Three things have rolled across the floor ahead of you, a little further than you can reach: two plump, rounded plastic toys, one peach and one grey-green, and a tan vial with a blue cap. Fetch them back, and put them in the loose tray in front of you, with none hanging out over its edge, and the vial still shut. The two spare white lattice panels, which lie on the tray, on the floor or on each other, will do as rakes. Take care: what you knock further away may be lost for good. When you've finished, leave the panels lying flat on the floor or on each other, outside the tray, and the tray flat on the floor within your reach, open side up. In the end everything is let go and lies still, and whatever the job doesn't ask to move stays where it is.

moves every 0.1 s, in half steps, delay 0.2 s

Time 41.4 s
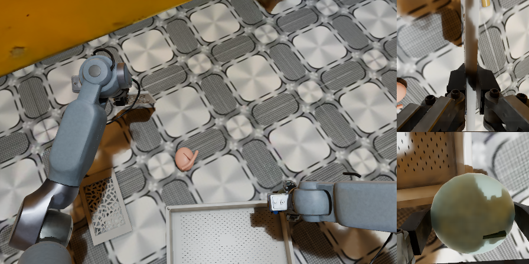C567 R574772301506598519497481598079e626629271 L442726381497593536492464593009e418681271

R450496413 L389500566492484499492
R448508409e435520549 L394504562492486499492e491438563
R448520413e436540541 L398506561494486499492e495432563
R467546435 L405508551494486501492
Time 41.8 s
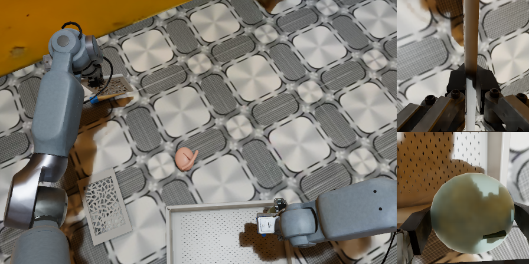C567 R565772287507598520496480598079e615627283 L421725395495595532483468593009e418671282

R479568458 L420508543492486499492
R496574484 L436506537494490499492
R500570496e447544516 L445506532494492499492
R504552504e444524522 L460506520496494500492
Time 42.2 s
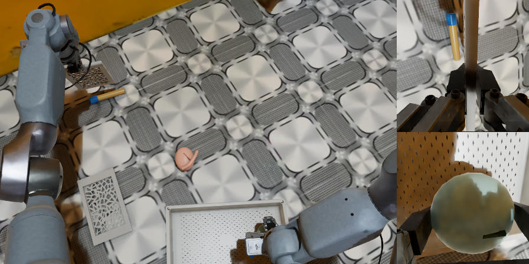C567 R558782275507598519495482598079e605637288 L404726405493596528475471593009e419659294

R509536505 L475504511496494500492
R508518501 L488504503
R504506498e489502505 L496500500
Re490498505
